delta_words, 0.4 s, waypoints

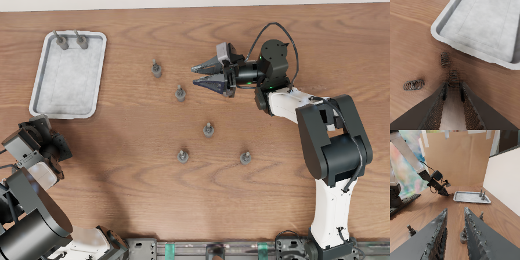R -18 709 385, -100 0 -6, -6 0 100, 31. L -430 875 275, -24 75 62, 93 0 36, 17. Camera 895, -3 94 33, 100 3 0

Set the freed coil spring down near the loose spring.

R right 0 tipaway 0 close 1 L right 1 open 14
